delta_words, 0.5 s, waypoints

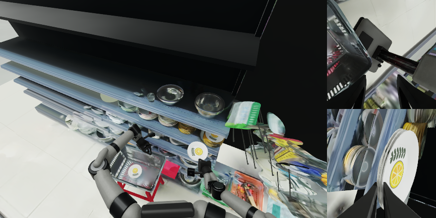R 206 917 416, -15 50 85, -4 -86 50, 7. L -129 962 500, 48 80 -36, 52 -59 -62, 39. Camera 996, -2 72 69, 100 3 0

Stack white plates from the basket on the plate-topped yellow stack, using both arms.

R right 96 up 46 away 3 tipnear 5 cw 17 tipright 1 close 7 L right 1 up 1 away 1 tipaway 0 open 1
